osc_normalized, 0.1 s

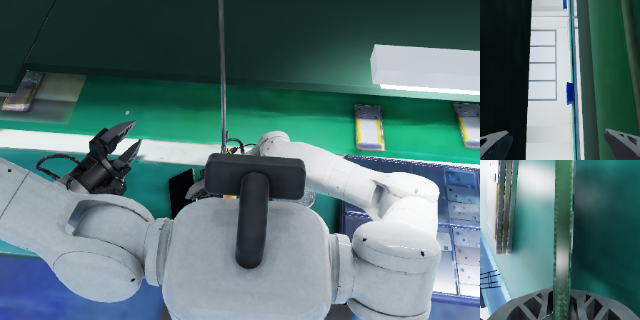R 308 165 36, -22 83 -51, 13 -50 -86, 8. L 325 271 269, 87 -50 0, 0 0 -100, 59. Camera -246 -12 1044, 56 5 -83, 10 -100 0

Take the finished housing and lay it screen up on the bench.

[0.001, 0.003, 0.000, 0.000, 0.000, 0.000, 1.00, 0.000, 0.000, 0.000, 0.000, 0.000, 0.000, -0.51]
